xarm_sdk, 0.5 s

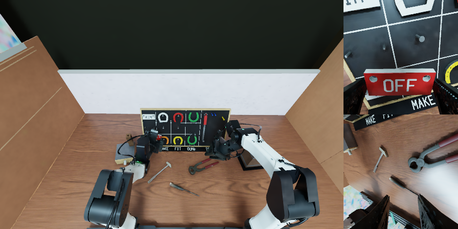R 319 -111 167, 5 62 -78, -12 -78 -62, 34. L 439 188 151, 92 -17 -36, -22 -97 -11, 75. Camera -44 65 849, 69 3 -72, 2 -100 -2
right.set_servo_cartesian([319.1, -111.0, 167.5, -141.7, 2.2, -7.2])
right.set_gripper_position(311)
left.set_servo_cartesian([439.0, 188.5, 151.1, -163.5, -68.2, -28.3])
left.set_gripper_position(683)

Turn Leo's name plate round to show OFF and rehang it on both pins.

right.set_servo_cartesian([320.4, -112.5, 171.3, -143.2, 0.6, -7.5])
right.set_gripper_position(306)
left.set_servo_cartesian([480.9, 226.5, 151.3, -179.7, -70.0, -0.6])
left.set_gripper_position(319)
